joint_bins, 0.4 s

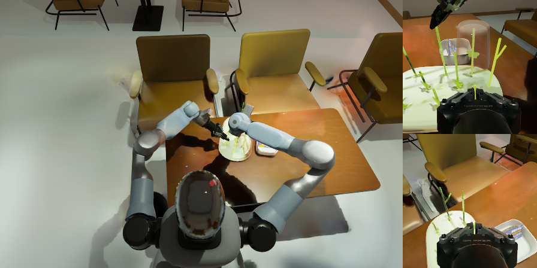R joints -119 -48 88 100 156 3 75, 627 -286 186, 58 -37 -73, -53 -85 1, 4. L joints 148 84 -99 -41 -70 0 69, 568 -170 86, -25 -75 -62, -95 30 1, 5. Camera -174 7 1234, 56 -1 -83, 0 -100 1

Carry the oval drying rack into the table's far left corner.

137 128 133 125 135 118 135 0 118 126 125 123 125 136 131 0
